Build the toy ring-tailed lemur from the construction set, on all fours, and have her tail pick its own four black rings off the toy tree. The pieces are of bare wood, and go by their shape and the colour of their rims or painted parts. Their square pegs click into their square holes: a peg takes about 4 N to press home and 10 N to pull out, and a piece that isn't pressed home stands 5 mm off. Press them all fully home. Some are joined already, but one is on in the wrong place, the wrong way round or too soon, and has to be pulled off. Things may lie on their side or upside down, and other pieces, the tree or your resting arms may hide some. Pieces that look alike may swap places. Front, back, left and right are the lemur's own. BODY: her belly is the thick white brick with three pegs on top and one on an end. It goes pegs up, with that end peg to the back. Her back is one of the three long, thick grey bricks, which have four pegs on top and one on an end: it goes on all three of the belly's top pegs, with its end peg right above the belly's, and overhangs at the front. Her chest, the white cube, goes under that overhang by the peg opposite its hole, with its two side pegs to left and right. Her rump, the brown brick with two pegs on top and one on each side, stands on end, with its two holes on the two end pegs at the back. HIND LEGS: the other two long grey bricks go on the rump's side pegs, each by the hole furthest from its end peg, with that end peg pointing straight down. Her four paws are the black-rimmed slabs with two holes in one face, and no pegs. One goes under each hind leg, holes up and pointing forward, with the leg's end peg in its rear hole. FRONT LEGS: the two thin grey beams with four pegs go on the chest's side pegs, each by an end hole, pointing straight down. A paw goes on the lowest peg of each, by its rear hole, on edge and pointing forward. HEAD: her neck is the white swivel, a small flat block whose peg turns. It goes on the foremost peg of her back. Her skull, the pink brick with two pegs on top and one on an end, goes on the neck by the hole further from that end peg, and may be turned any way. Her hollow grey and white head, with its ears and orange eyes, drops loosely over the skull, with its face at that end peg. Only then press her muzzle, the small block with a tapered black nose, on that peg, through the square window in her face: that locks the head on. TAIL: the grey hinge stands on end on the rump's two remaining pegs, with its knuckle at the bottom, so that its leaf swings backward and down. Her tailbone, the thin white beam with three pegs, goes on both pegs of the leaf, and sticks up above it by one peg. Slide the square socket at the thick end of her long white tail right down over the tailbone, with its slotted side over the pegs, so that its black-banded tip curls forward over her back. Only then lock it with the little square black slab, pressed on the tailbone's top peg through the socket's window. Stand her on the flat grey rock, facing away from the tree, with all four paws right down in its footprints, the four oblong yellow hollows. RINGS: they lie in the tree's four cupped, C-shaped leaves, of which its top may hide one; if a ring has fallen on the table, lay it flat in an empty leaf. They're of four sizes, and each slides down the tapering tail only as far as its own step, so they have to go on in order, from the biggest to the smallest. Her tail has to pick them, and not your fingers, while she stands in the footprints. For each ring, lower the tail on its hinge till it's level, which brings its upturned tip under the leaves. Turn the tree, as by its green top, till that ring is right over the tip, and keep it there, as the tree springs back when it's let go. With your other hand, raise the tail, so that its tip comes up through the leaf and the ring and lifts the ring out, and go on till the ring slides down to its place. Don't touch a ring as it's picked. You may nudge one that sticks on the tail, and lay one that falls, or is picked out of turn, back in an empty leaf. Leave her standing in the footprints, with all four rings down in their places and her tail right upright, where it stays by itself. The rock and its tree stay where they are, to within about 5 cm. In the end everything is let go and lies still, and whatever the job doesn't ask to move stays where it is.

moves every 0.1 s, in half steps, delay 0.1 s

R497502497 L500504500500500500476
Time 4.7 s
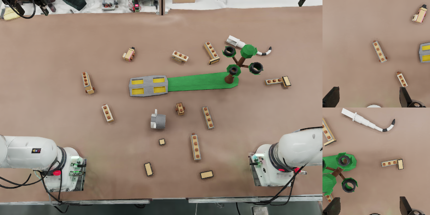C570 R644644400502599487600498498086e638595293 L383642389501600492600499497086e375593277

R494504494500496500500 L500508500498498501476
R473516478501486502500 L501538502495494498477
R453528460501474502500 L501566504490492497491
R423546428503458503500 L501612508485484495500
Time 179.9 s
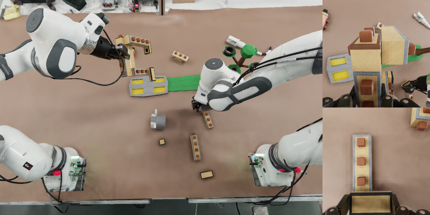C570 R557756336506598481403501475063e622602308 L463673365550583524587451489031e366595252

R501500497498500501523
R501500497498500501516
hold
hold
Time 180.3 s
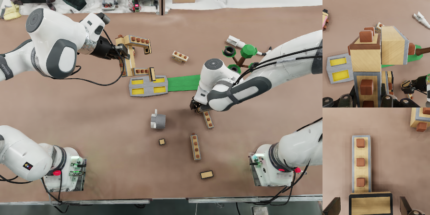C570 R557756336505598480403500475086e622603308 L463673365550583524587451489031e366595252

R504496501
R504496501
R504496501
R504496501
R504496501
R504496501
R504496501
R504498501
R504498499
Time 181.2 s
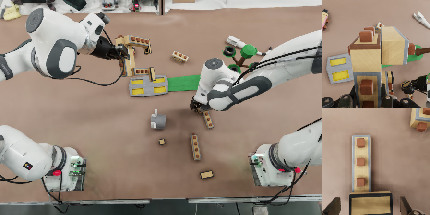C570 R557756336505598480403500475086e622603309 L463673365550583524587451489031e366595252

hold
hold
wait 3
R502498499502500499460
R502498499502500499460
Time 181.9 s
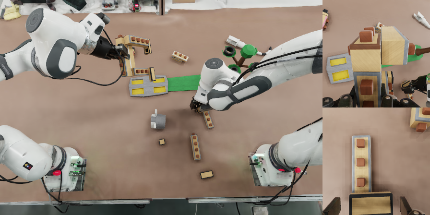C570 R557756336505598479403500475085e622603309 L463673365550583524587451489031e366595252

R502498499502500499460
R503498501502500499460
R503498501502500499460
R503498501502500499460
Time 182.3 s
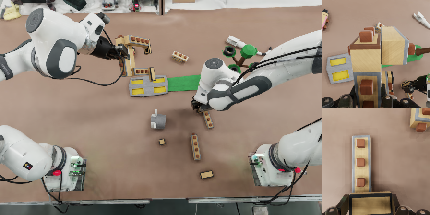C570 R557756336505598479403500475063e622603309 L463673365550583524587451489031e366595252

R503498501502500499460
hold
hold
hold
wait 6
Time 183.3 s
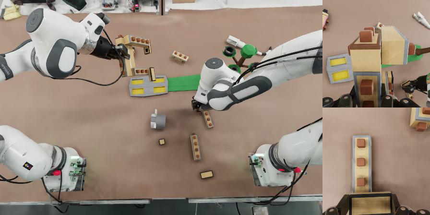C570 R557755336505598480403500475063e622602308 L463673365550583524587451489031e366595252

hold
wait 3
R499508498499502509490
R499514498498506518490
R502512499497504516490
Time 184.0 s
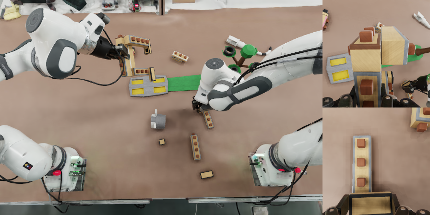C570 R557756336504598480403499475063e622602308 L463673365550583524587451489031e366595252

R504512501498502511490
R505514496498502507490
R504514494496500506490
R504516492496500506490
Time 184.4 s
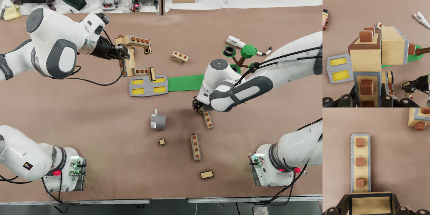C570 R557757336499598480403495477063e623602308 L463673365550583524587451489031e366595252

R505518492493500505490
R505522490493500505490
R505522490493500505490
R505522490493500505490
R505520490493500505490
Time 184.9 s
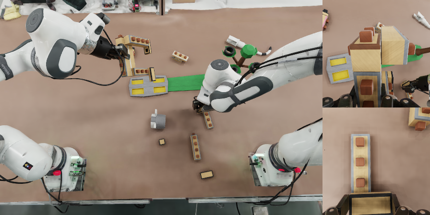C570 R557757336499598481403494477063e623602308 L463673365550583524587451489031e366595252

R505520490493500505490
R505520490493500505490
R503520490493500505490
R503520490493500505490
R503520490493500505490
R503520490493500505490
R503520490493500505490
R503520490493500505490
R503520490493500505490
R504522488491500505490
R505526485491500505490
R506528483489500504490
R506532481489500504490
R506532481489500504490
R506532481489500504490
R506532481489500504490
R506532481489500504490
R506532481489500504490
R506532481489500504490
R506532481489500504490
R506532481489500504490
R506532481489500504490
R506532481489500504490
R506532481489500504490
R506532481489500504490
R505524485492500503490
R503516490494500502490
R501508496498500501490
R500500500500500500490
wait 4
R500500500500500500523
R500500500500500500523
R501500502500500500523
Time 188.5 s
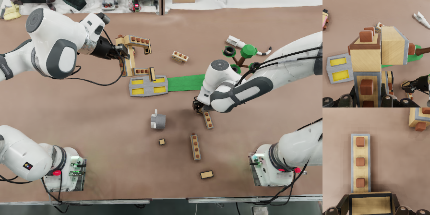C570 R557757336499598480403494477067e623602308 L463673365550583524587451489031e366595252

R501500502500502500516
R501500504
R501500504
hold
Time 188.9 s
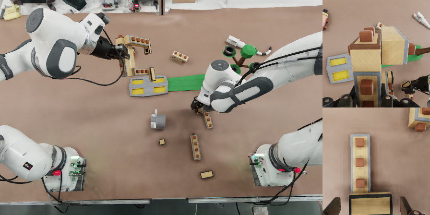C570 R557757335499598480403494477086e623602308 L463673365550583524587451489031e366595252

hold
hold
hold
hold
hold
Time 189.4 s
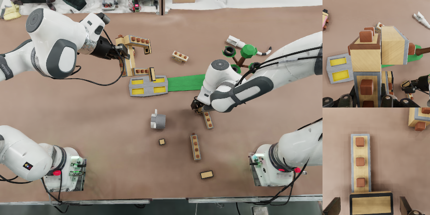C570 R557757336498598480403494478086e623602308 L463673365550583524587451489031e366595252

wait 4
R501500502
R499496503
R499480504
R498464507
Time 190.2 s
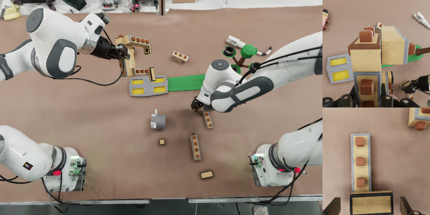C570 R557757336499598481403494478086e623602307 L463673365550583524587451489031e366595252

R503436508
R505414507
R517406483499496496476
R527406458498496494476
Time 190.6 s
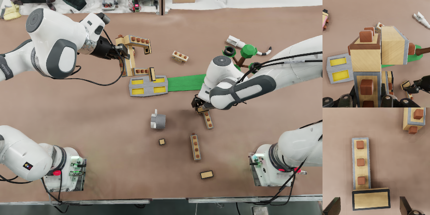C570 R558750336498598479402493480085e624599300 L463673365550583524587451489031e366595252

R537428427498496490477
R549452408500494489494
R545480418502494493500
R533496433503494497500
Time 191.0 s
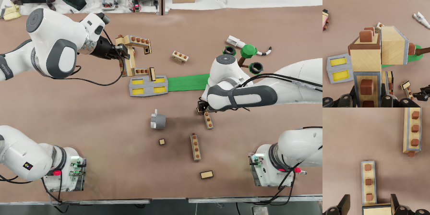C570 R563741326504597475402498480062e620595279 L463673365550583524587451489031e366595252

R515500458
R498500477498496505500e514498491
R487498488496496508500e514496508
R481496494497498510500
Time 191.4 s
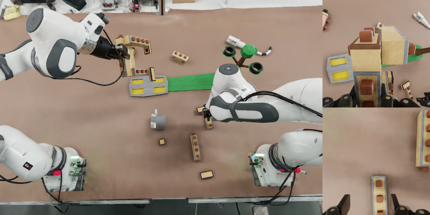C570 R568742319508597478402503479062e619594268 L463673365550583524587451489031e366595252

R479496495496496508500
R479498495496496508500
R479498495496496508500
R479498495496496508500
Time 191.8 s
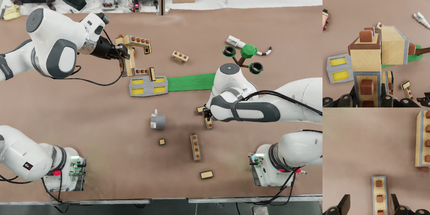C570 R568741319508597477402503479062e620594268 L463673365550583524587451489031e366595252

R479498495496496508500
R479498495496496508500
R479522489496496508500
R481548482496496506500
R487566477493496505500
R490572474492498503500
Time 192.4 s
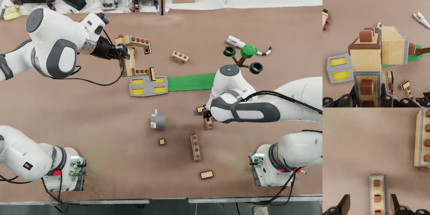C570 R568743319507597479403502478062e620594271 L463673365550583524587451489031e366595252

R489566474490500502500
R484546480492502503500
R484536487492502503500
R487528494495502504500
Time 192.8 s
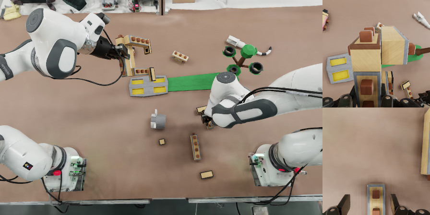C570 R568752315507597476403501476062e620595284 L463673365550583524587451489031e366595252

R490526497
R493524498
R493520498
R494520496
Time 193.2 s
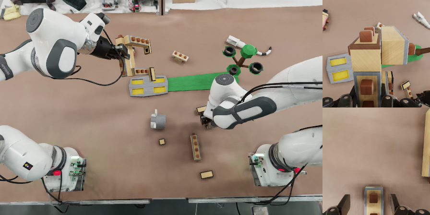C570 R567755315507597476403501475062e620596290 L463673365550583524587451489031e366595252

R494522496
R494520496
R494518496
R492514495
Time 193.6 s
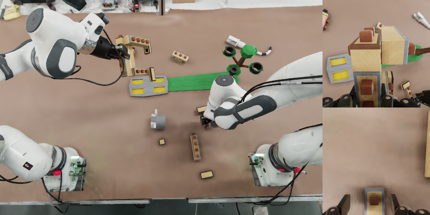C570 R568757315507597475403501475062e621597294 L463673365550583524587451489031e366595252

R490510495
R490508495
R490506497
R490504497
